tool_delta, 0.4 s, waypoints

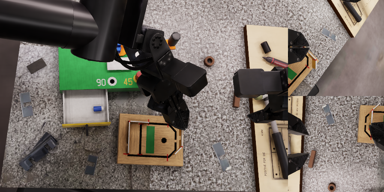R 386 739 172, 0 100 0, -4 0 100, 39. L 223 773 131, 49 70 -51, -72 0 -69, 2. Camera 866, 17 96 24, 98 -18 0

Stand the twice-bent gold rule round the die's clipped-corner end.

R501500500500500499501 L488501517500500500498
